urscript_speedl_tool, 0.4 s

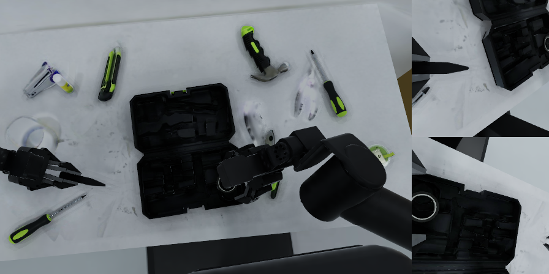R 61 747 76, -47 86 -18, -35 1 94, 73. L -310 773 86, 60 79 -14, -23 0 -97, 16. Camera 835, 0 97 23, 100 0 0

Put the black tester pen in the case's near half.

speedl(in_tool([-0.192, -0.037, -0.178, 0.00, 0.03, -0.02]), a=5) # right
rq_move(78) # right
speedl(in_tool([0.183, -0.060, 0.018, 0.32, 0.00, -0.42]), a=5) # left
rq_move(255) # left
